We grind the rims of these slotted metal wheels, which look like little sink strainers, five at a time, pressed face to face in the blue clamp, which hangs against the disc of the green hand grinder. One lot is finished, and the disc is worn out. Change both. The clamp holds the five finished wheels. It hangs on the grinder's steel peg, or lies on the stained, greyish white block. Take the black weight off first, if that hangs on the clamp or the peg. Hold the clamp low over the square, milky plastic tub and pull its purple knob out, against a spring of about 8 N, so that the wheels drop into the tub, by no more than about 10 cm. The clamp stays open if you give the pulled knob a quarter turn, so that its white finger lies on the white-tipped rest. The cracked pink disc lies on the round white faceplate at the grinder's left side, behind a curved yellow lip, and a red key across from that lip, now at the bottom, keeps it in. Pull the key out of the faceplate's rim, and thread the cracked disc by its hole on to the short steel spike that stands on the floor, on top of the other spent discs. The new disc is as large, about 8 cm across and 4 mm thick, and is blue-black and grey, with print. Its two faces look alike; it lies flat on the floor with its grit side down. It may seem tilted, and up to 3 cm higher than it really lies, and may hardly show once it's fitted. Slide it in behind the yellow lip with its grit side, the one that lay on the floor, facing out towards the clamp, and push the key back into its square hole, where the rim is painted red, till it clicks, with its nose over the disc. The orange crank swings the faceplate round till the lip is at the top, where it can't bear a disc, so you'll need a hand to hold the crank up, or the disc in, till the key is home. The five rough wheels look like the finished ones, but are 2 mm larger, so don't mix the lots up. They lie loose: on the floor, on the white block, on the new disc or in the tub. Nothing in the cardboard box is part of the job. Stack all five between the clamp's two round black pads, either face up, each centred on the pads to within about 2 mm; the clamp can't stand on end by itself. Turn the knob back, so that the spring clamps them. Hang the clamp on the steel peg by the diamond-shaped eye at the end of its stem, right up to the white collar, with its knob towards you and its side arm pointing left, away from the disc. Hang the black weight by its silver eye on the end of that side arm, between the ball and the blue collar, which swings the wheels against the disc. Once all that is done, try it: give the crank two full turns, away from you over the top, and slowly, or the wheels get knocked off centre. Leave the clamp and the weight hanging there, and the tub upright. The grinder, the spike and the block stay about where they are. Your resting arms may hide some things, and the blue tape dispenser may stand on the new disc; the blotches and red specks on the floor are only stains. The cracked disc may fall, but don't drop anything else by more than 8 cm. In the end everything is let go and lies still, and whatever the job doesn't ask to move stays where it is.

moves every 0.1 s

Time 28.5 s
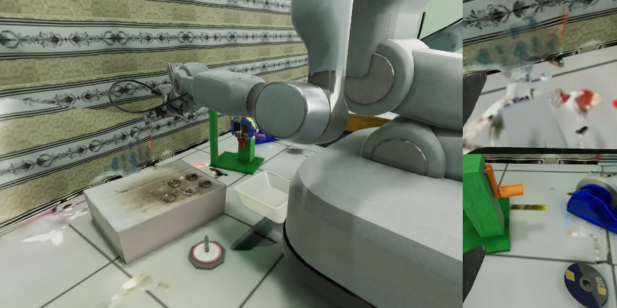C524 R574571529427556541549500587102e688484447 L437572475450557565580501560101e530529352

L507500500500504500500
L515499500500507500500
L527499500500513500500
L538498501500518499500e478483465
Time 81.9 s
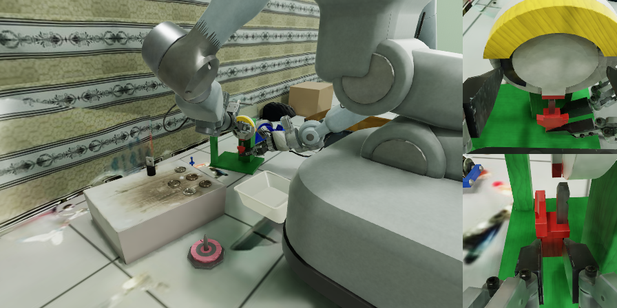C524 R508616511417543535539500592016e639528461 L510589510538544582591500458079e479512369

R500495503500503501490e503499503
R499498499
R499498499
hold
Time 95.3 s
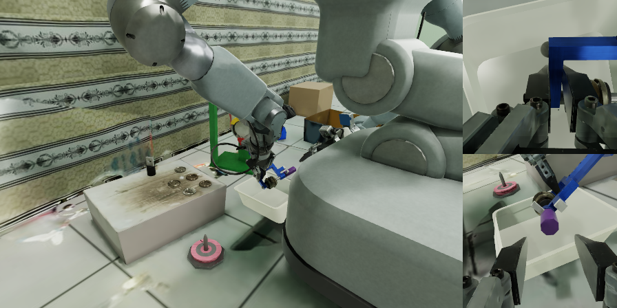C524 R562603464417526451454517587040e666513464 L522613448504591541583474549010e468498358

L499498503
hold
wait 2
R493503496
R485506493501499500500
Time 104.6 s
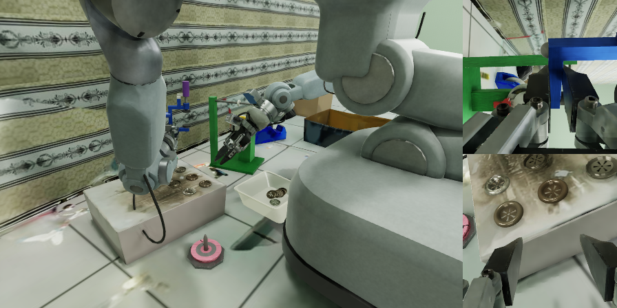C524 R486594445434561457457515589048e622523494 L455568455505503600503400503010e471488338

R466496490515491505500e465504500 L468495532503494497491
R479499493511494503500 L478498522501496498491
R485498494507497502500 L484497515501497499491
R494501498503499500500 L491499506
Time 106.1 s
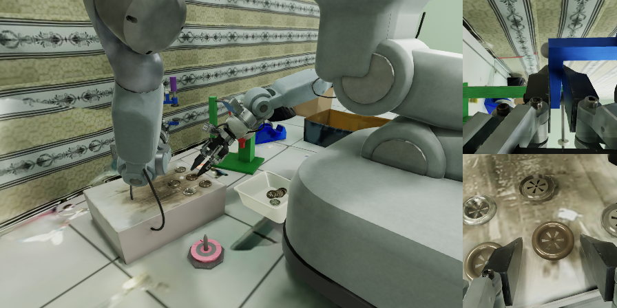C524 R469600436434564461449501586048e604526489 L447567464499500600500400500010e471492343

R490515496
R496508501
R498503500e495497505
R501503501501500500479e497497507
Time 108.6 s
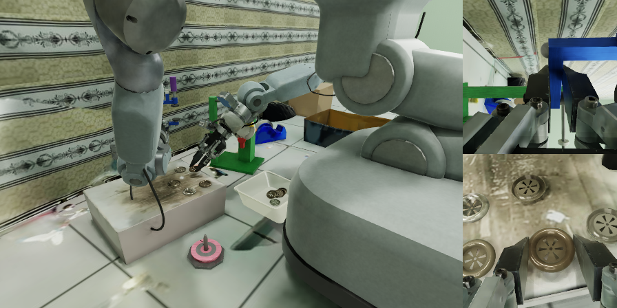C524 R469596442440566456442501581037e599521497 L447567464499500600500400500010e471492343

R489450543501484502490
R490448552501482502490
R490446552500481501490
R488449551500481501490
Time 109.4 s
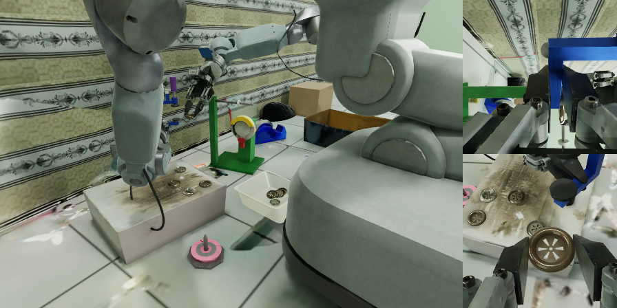C524 R463563474467565432411502545037e576495518 L447567464499500600500400500010e471492343

R485481507500494503490
R492490502500497502490
R494493497
R496494495
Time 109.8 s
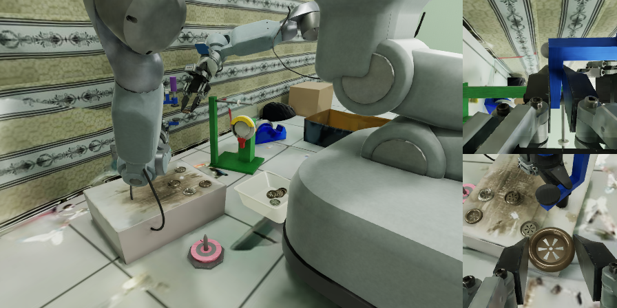C524 R461561476468565431410501543037e572492517 L447567464499500600500400500010e471492343

R496494494
R497494494
R497493494
R497494495
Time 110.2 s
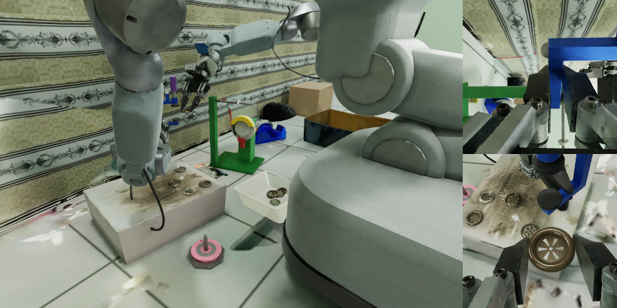C524 R460560475468565430409501542037e571492517 L447567464499500600500400500010e471492343

R498496498
R499498499
hold
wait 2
R495501491
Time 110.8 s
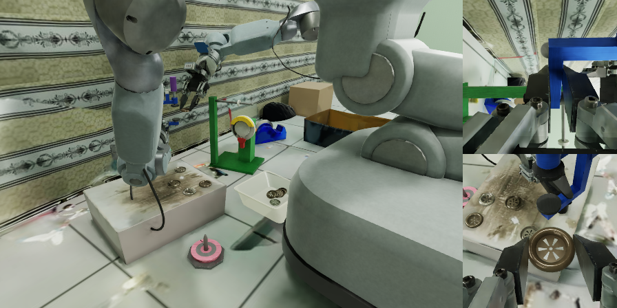C524 R460560475468564430409500542037e571492517 L447567464499500600500400500010e471492343

R491501483
R487502471
R487505467
R491508473
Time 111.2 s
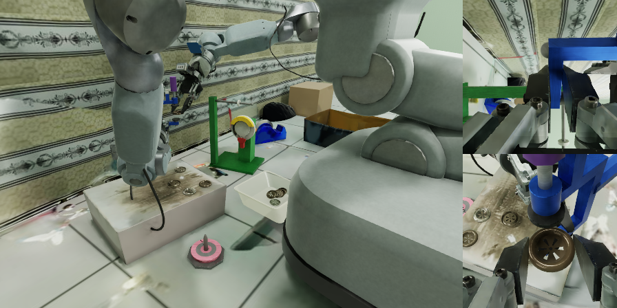C524 R454560464468564430409500542037e567493513 L447567464499500600500400500010e471492343

R496510483
R499509495
R501506499e497497501
R501503500e498496502
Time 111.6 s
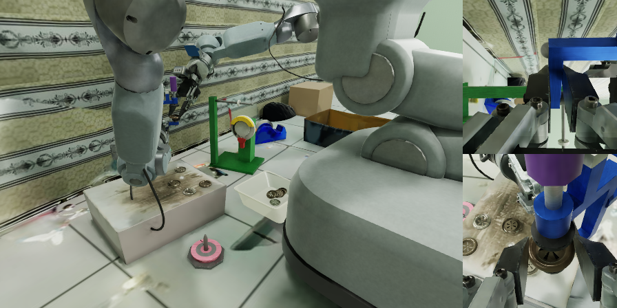C524 R453561461468564430409500541037e565494512 L447567464499500600500400500010e471492343

R501503503
R501502503
R501502502
hold
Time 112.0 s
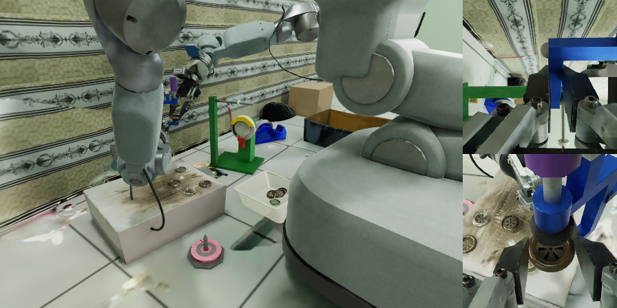C524 R454562462468564430409500542037e565493512 L447567464499500600500400500010e471492343

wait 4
R500503500
R500506500
R500505499499500500516
R500503498499500500516
R500501498500500499512
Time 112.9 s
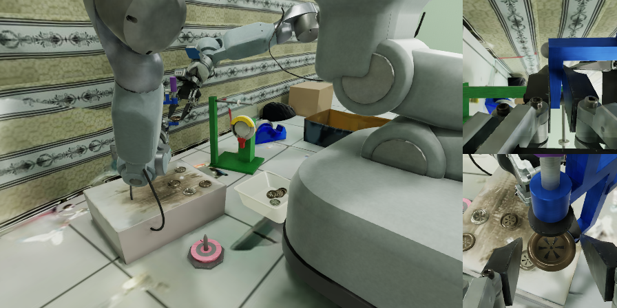C524 R454564462468564430409500542049e565494512 L447567464499501600500400501010e471492343

R500500498
R500499498
hold
hold
R502498503
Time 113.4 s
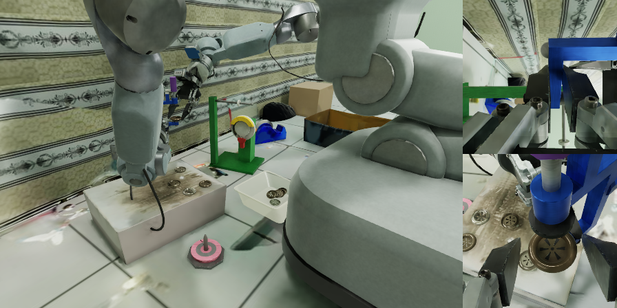C524 R454563462468564430409501542051e565493512 L447567464499500600500400500010e471492343

R503498507
R508497519
R512496529
R516502524
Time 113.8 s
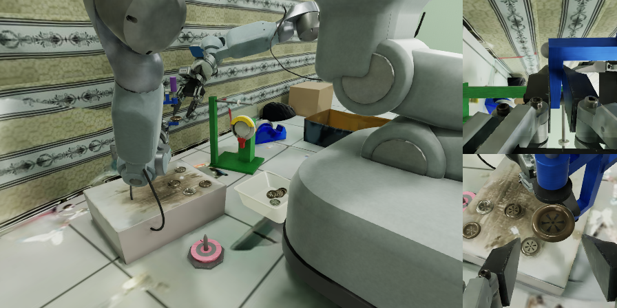C524 R458563469469564430409501542051e569493515 L447567464499500600500400500010e471492343

R519508511499502500500
R526519489498502499500
R532527476498503498500e533516506
R534533458500504499500e536521501
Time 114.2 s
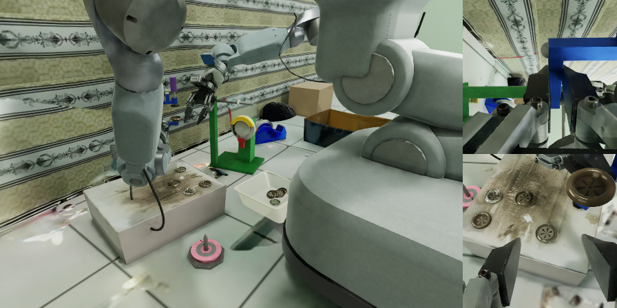C524 R467571466466564431411502546051e579498517 L447567464499500600500400500010e471492343

R535536447501504500500
R534535439500502500500
R531534440500501501500
R526531452
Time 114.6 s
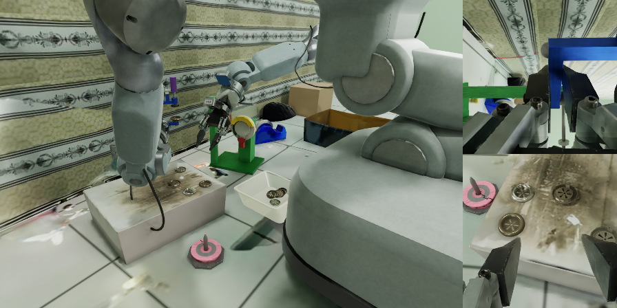C524 R479585444462565434413500550051e590507513 L447567464499500600500400500010e471492343

R525530461
R516522477
R512515484
R504506493e505507494
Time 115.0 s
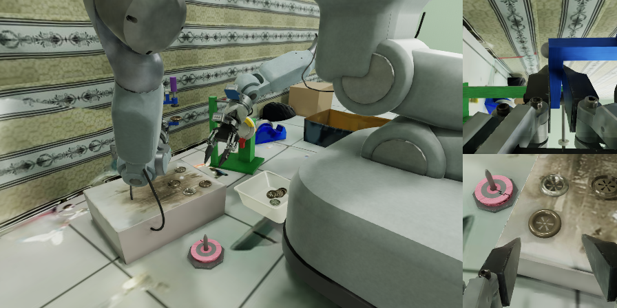C524 R485593436463565434413500549051e594511510 L447567464499500600500400500010e471492343

R502503496e504505495
hold
hold
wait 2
R497507494
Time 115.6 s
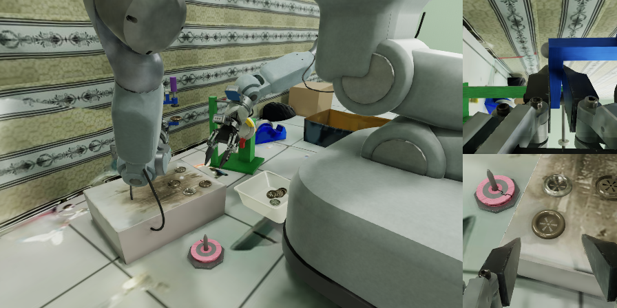C524 R484593435462565434413500549051e594513508 L447567464499500600500400500010e471492343

R494513488
R490520480
R489526477
R492521482
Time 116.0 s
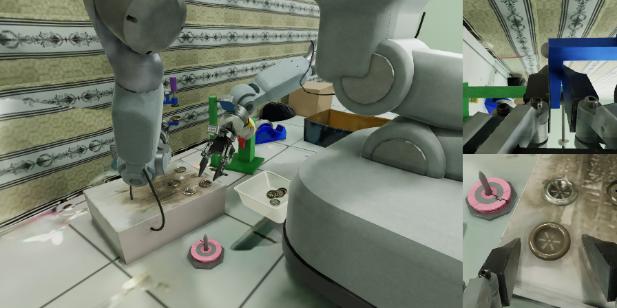C524 R480600427462564433413500549051e588516502 L447567464499500600500400500010e471492343

R496514490
R498507498
R499503499
R500502500500500500476
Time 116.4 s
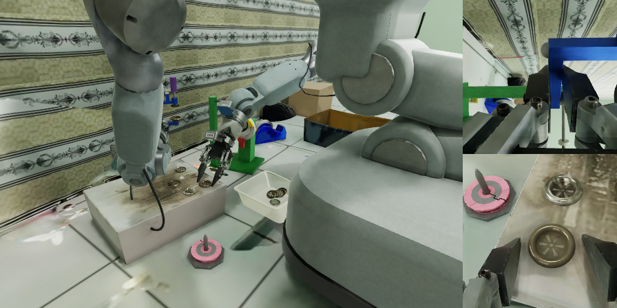C524 R479603425462565434413500550048e586517500 L447567464499500600500400500010e471492343

R500501499500500501476
R500501500500500500482
R501502500500500500491
R501502500500500500491
R501501500500500500491
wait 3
R501493501
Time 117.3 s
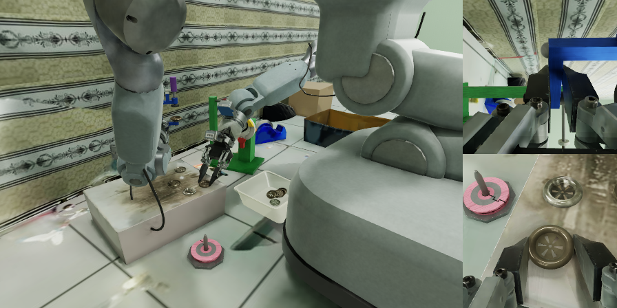C524 R479603425462564433413500550037e586516500 L447567464499500600500400500010e471492343

R500486502
R495476512
R489468523500499501490
R483462540
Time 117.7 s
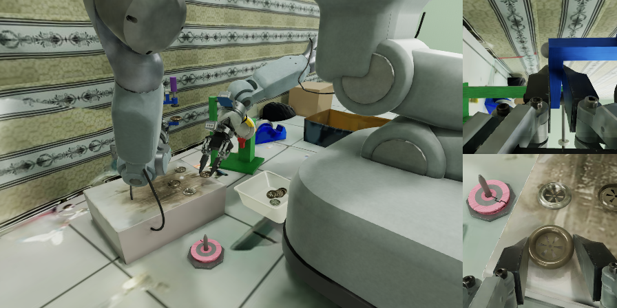C524 R479595431464565433413501549037e587513505 L447567464499500600500400500010e471492343

R481458548500498502490
R479456553
R479456555500498501490
R479456555
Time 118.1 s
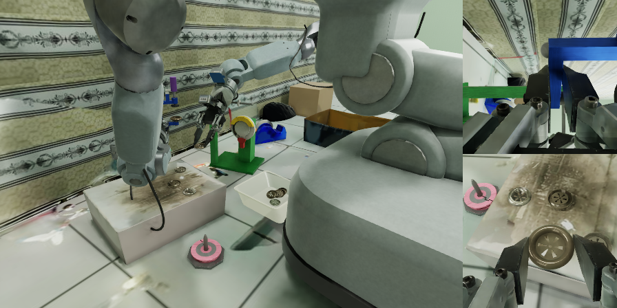C524 R473579451466565432411501546037e584504513 L447567464499500600500400500010e471492343

R477456556500498501490
R478458553
R477459551500498501490
R481463540
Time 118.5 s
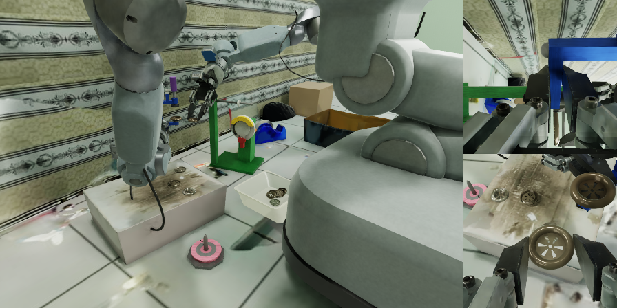C524 R466564470469564430409502542037e577495518 L447567464499500600500400500010e471492343

R482468534
R485480515500499502490
R484488501
R484497482
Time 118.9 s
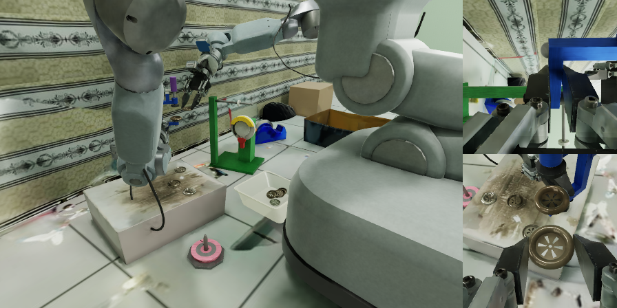C524 R461559475468564430409500542037e572491518 L447567464499500600500400500010e471492343

R484501474
R484502468
R486501468
R489502477
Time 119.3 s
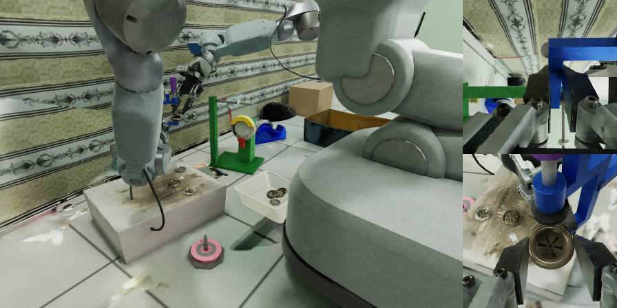C524 R455560464468564430409500542037e567492514 L447567464499500600500400500010e471492343

R493504486
R497503495e496497499
R498499498e498496502
R499498501
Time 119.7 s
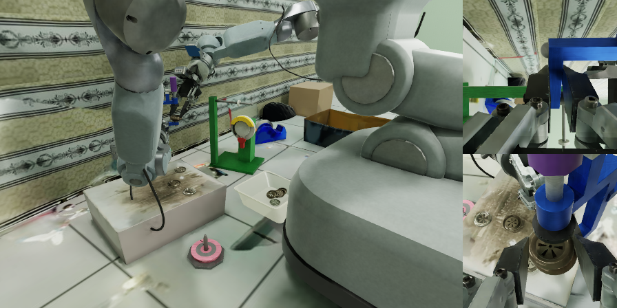C524 R454562462468564430409501542037e565492513 L447567464499501600500400501010e471492343

R499498501
R499497501
R499497501
R499498501
R499498500
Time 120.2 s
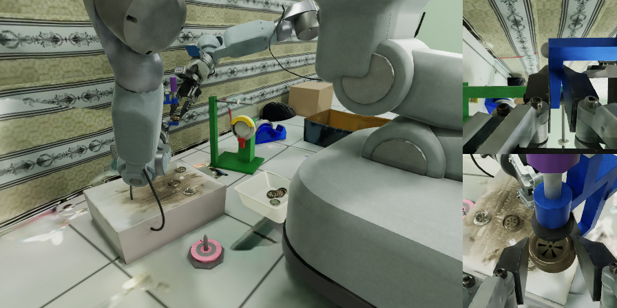C524 R454561462468564430409500542037e565492513 L447567464499500600500400500010e471492343

R499498499
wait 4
R499501499
R498502499
R499502499500500500516
R500501499500500500516
R500501500500500500512
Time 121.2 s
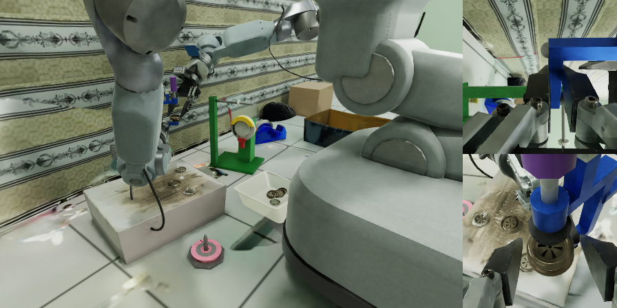C524 R453561462468564430409500542049e565492513 L447567464499500600500400500010e471492343

hold
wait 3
R502499503
R504498507
R509497518
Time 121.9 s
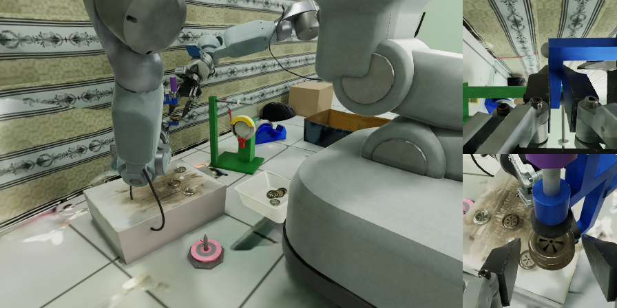C524 R455562463468564430409500541051e566492514 L447567464499500600500400500010e471492343

R512496527
R514501523500502499500
R516507514500503499500
R522518494499505498500
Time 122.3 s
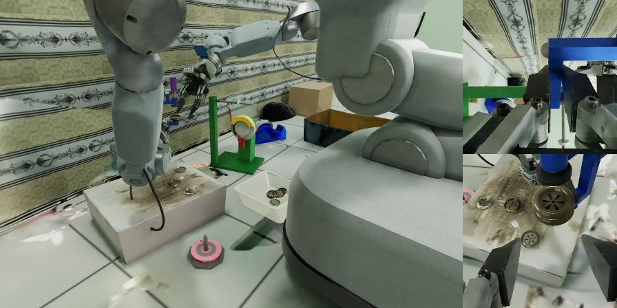C524 R460563471466564431411501545051e573493517 L447567464499500600500400500010e471492343

R527526482499508498500
R528532461498509498500
R526534448498509499500
R522532437499509500500
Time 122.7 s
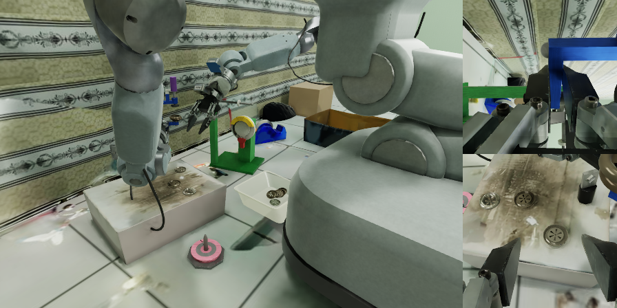C524 R469576458457565437418503558051e587503516 L447567464499500600500400500010e471492343

R519530436499509500500
R516527435499507501500
R514527437500507501500
R512522445500506501500
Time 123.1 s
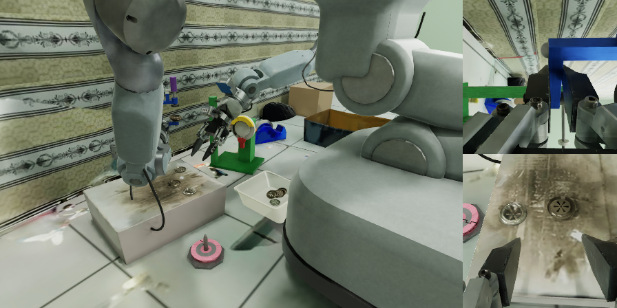C524 R474588434449564443426501567051e594514506 L447567464499500600500400500010e471492343

R511519454500504501500
R508514471500503500500
R507510480
R503504491
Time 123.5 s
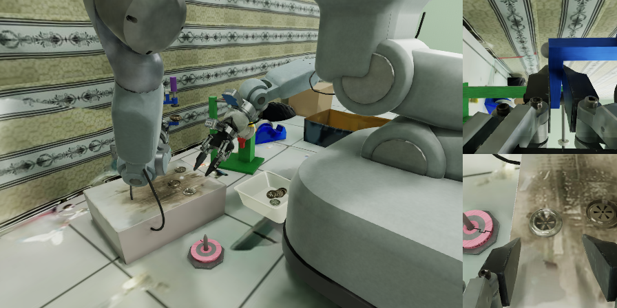C524 R476593423447564445428501570051e597519500 L447567464499500600500400500010e471492343

R501502496
hold
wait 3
R495506495
R490513490
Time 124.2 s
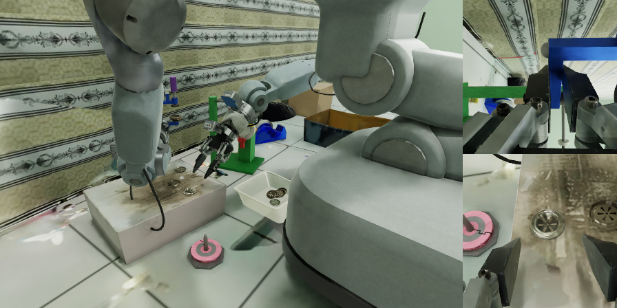C524 R475594422447564445428501570051e595520498 L447567464499500600500400500010e471492343

R484520483500501500500
R481526481
R487521486
R493515494
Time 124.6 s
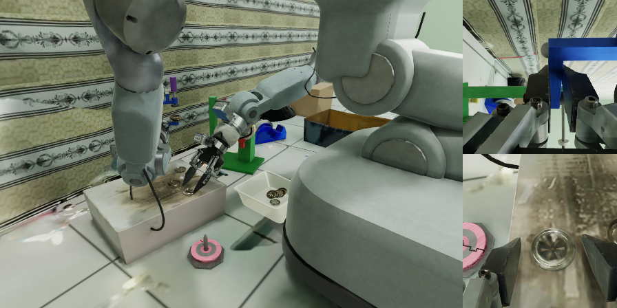C524 R469601415446564445429501570051e588522491 L447567464499500600500400500010e471492343

R497509500
R499503498
R500501499500500500476
R500501500500500500476
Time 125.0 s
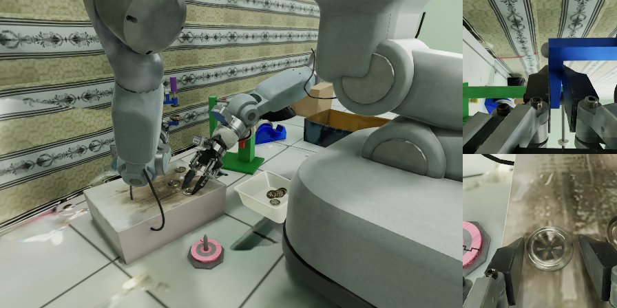C524 R468603415446564445429500571040e587522490 L447567464499500600500400500010e471492343

R501501500500500500482
R501501500500500500491
R501501500500500500491e498498503
R501501500500500500491e497498503
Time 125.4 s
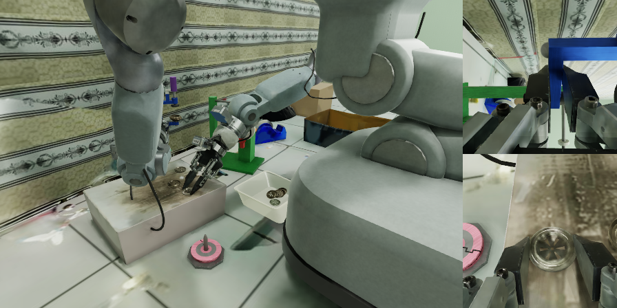C524 R468603414446564445429501571036e586522490 L447567464499500600500400500010e471492343

R501501502
R500501502
R500501502
R500501502
R500501502
hold
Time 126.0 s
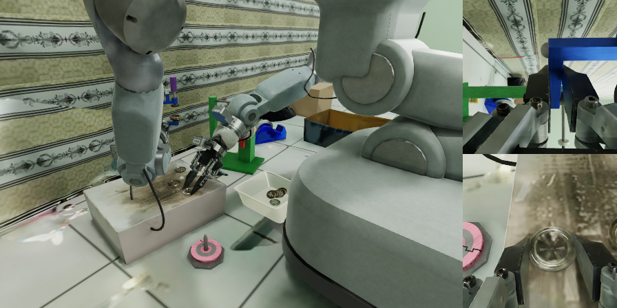C524 R468603414446564445429500570036e586522491 L447567464499500600500400500010e471492343

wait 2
R500494502
R500486502
R499478511501498500490
R495470518500497502490
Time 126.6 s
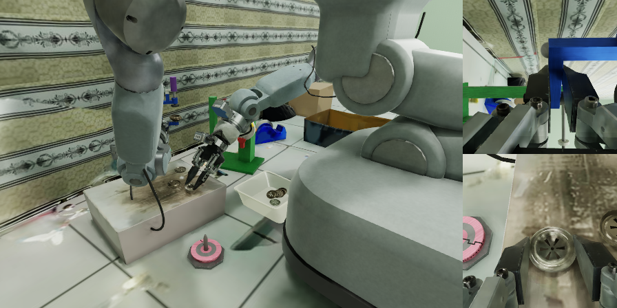C524 R469599419447566446428500570036e587520495 L447567464499500600500400500010e471492343

R494466535500495502490
R497465543500494502490
R496460551501493503490
R498459551500492502490
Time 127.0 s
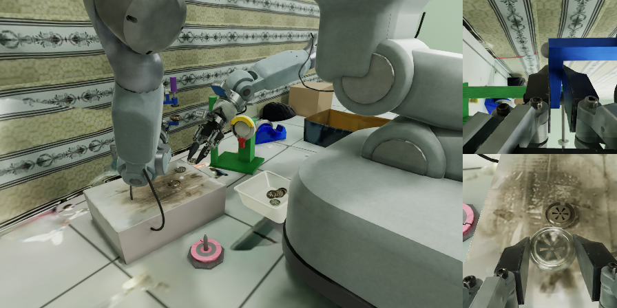C524 R470589435451566443423499564036e588513506 L447567464499500600500400500010e471492343

R497458551499492502490
R496458552498492502490
R494459552498491501490
R491459554499491501490
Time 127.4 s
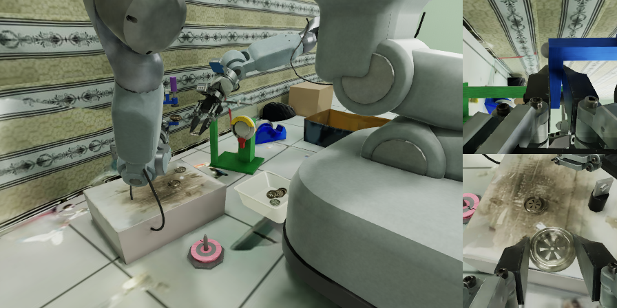C524 R469572458460564434415500553036e586500518 L447567464499500600500400500010e471492343

R486460550500492501490
R484463546500493501490
R483469534500494500490
R483474526500495500490
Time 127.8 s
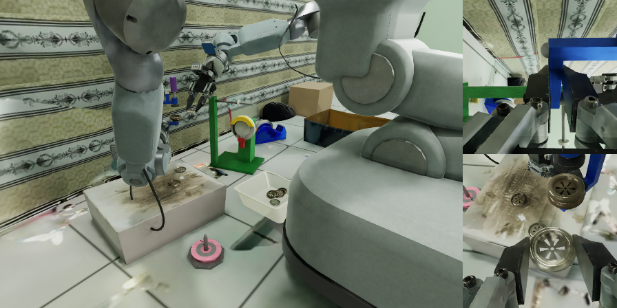C524 R465559476466564431410500544036e578490522 L447567464499500600500400500010e471492343

R484484508500497500490
R484492494500498500490
R486500476
R485504468
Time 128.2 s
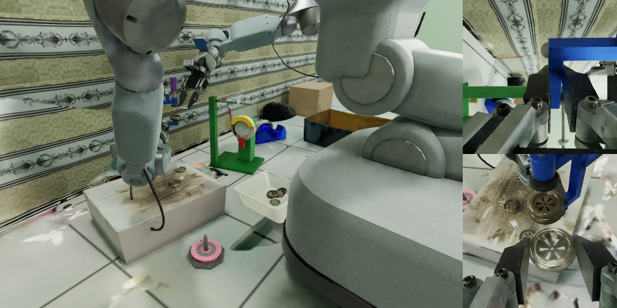C524 R458557474467565431410500543036e570488519 L447567464499500600500400500010e471492343

R486504465
R488503465
R491503474
R495505482
